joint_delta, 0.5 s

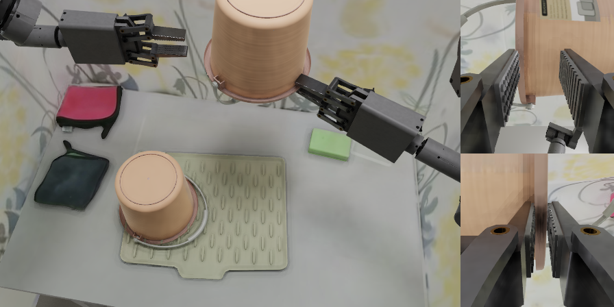R joints 15 85 -78 -110 -53 101 -94, 490 -102 389, 44 90 2, 1 1 -100, 9. L joints -30 85 124 -86 61 125 40, 533 134 412, 11 -99 -1, 0 -1 100, 30. Camera 18 -46 941, 49 8 -87, 16 -99 0

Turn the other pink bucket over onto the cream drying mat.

R352596657524692542331491 L420500520472516497452514
